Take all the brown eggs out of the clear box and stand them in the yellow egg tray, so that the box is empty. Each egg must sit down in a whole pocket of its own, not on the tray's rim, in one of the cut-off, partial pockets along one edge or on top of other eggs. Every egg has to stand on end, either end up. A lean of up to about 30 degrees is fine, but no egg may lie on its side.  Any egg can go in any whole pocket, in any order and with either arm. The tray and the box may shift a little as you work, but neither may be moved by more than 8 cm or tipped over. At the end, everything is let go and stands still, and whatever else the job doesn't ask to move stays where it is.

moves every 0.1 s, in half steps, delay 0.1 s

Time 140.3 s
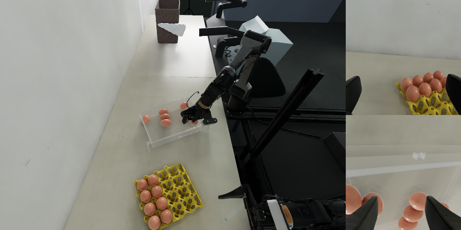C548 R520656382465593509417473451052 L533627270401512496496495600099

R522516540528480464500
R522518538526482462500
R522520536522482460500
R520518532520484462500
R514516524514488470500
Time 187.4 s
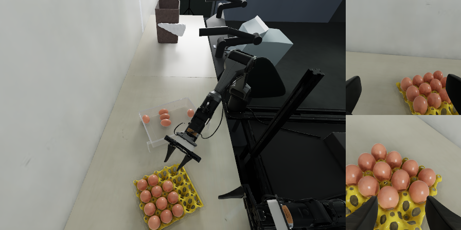C548 R499650319446554435420490559053 L533627270401512496496495600099

R506506512
R506504510
R504502510
R502502506
R502500504
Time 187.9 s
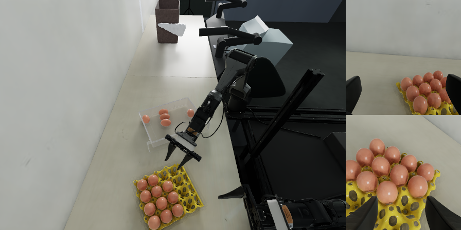C548 R499651320446555437420489559053 L533627270401512496496495600099

hold
hold
hold
hold
R498504528510496506495
R496506556522494512500
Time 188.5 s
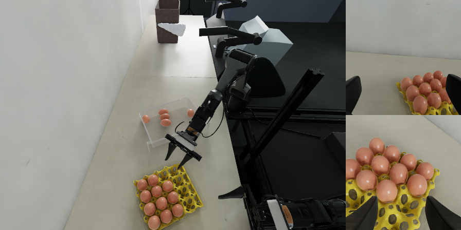C548 R500651322446556438420487558049 L533627270401512496496495600099

R493508574534488518500
R489510584542486522500
R489510582544482522500
R489510580544480522500
R489510578544480520500
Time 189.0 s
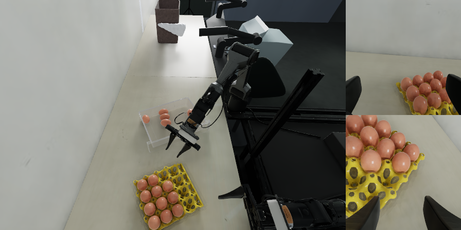C548 R499652338444564448418462542048 L533627270401512496496495600099

R491510576544480520500
R491510574542480520500
R491510574542480518500
R491510572544478518500
R491510570544478516500
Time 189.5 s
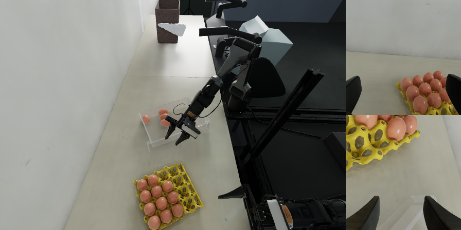C548 R498653351442569458419444519048 L533627270401512496496495600099

R492508566544478516500
R492508566546478514500
R492508564544478512500
R492510564544478510500
R494512560542478510500
